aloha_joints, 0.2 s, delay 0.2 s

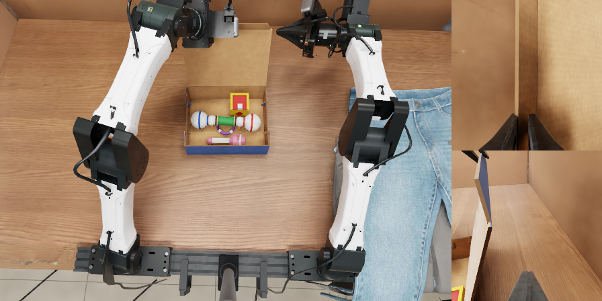R joints -2 144 130 -36 -76 -48, 567 -120 210, 21 96 -18, 98 -22 -2, 0. L joints -15 126 129 -51 13 75, 540 55 261, 57 -39 -72, -79 -3 -61, 10. Camera -8 6 910, 33 1 -94, 3 -100 0
[-0.270, 2.193, 2.251, -0.898, 0.221, 1.315, 0.11, -0.043, 2.508, 2.261, -0.629, -1.331, -0.839, 0.00]

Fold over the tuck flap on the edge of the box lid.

[-0.291, 1.971, 1.757, -0.444, 0.161, 1.348, 0.03, -0.043, 2.508, 2.261, -0.629, -1.330, -0.839, 0.00]
